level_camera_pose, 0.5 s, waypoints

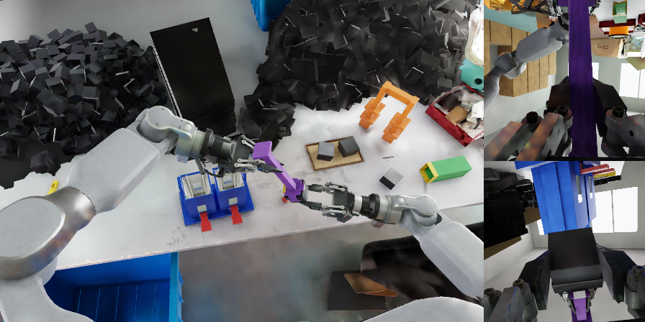R 167 823 361, -98 0 18, -18 -2 -98, 44. L 89 691 375, 94 28 -18, 18 1 98, 18. Camera 941, 0 87 49, 100 0 0
R542706340402500518482498402044 L522673344594528482518501598018

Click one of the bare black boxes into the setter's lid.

R541704340402500518482498402031 L522673344594528482518501598003
